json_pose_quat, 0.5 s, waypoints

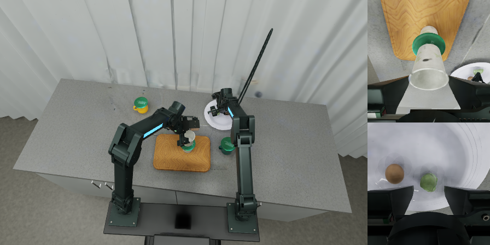R 587 -185 49, 38 14 -92, -34 94 0, 51. L 342 -4 184, 5 -47 -88, 99 10 0, 71. Camera -150 -9 1169, 50 3 -87, 5 -100 0
{"right": {"position": [0.587, -0.185, 0.049], "rotation": [0.202, -0.167, 0.964, 0.035], "gripper": 0.051}, "left": {"position": [0.342, -0.004, 0.184], "rotation": [0.181, 0.651, 0.720, -0.161], "gripper": 0.071}}

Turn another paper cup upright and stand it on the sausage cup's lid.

{"right": {"position": [0.592, -0.184, 0.035], "rotation": [0.201, -0.169, 0.964, 0.031], "gripper": 0.042}, "left": {"position": [0.343, -0.005, 0.176], "rotation": [0.180, 0.650, 0.720, -0.161], "gripper": 0.069}}
